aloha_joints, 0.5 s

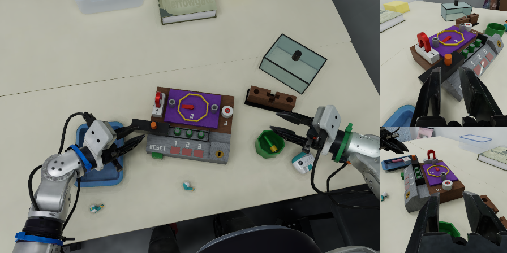R joints 10 -67 -2 -10 56 -3 42, 273 -190 125, 64 73 -26, 75 -66 0, 26. L joints -34 58 -32 12 -48 2 -50, 330 106 95, 38 -86 -33, -92 -40 -1, 19. Camera 104 41 686, 34 -8 -94, -23 -97 0
[-0.589, 1.018, -0.562, 0.207, -0.843, 0.036, -0.873, 0.24, 0.173, -1.170, -0.042, -0.175, 0.972, -0.052, 0.740, 0.32]

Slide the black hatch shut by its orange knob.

[-0.681, 0.881, -0.634, 0.274, -0.770, 0.075, -0.800, 0.36, 0.173, -1.170, -0.042, -0.175, 0.972, -0.052, 0.740, 0.33]
